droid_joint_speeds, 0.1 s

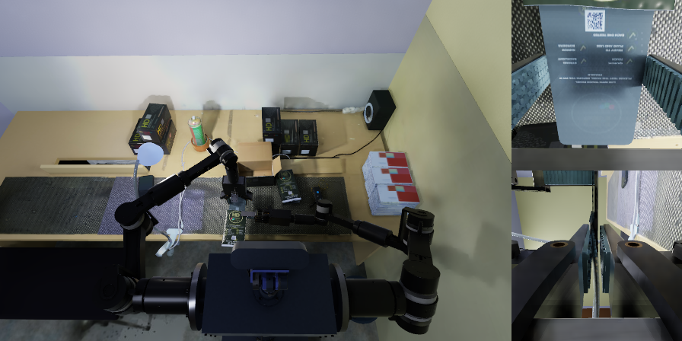R joints -42 63 -69 4 -43 136, 383 93 136, 9 100 -1, 0 -1 -100, 6. L joints -1 78 -64 89 -90 -48, 444 127 139, 0 -1 -100, 6 100 -1, 73. Camera -106 18 1300, 53 2 -85, 1 -100 -2

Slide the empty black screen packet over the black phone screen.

[0.00, 0.00, 0.00, 0.00, 0.00, 0.00, 0.95, 0.00, -0.01, -0.04, 0.00, 0.00, -0.03, 0.18]
